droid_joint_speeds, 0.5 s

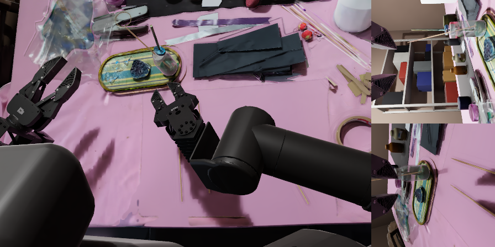R joints -27 -41 68 -127 112 -30 48, 344 57 146, 60 49 -63, -56 82 10, 26. L joints 6 81 -53 -106 -136 48 -10, 384 254 229, 83 -55 -11, 56 83 4, 43. Camera 113 -213 894, 21 27 -94, 6 -96 -26

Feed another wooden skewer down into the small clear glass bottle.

[-0.06, 0.43, -0.14, 0.47, -0.70, -0.30, 0.53, 0.75, 0.00, 0.00, 0.00, 0.00, 0.00, 0.00, 0.00, 0.60]
